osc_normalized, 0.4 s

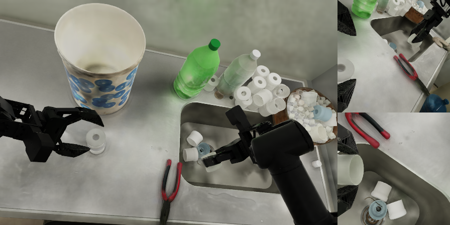R 382 -336 196, -2 34 -94, 57 -77 -29, 54. L 378 38 288, 10 -79 -60, -72 36 -59, 78. Camera 163 -4 984, 42 -20 -89, 6 -97 25

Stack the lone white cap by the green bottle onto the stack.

[0.126, 0.539, 0.342, 0.523, -0.045, -0.175, 0.15, -0.022, -0.192, 0.155, 0.448, -0.581, -0.294, -0.64]
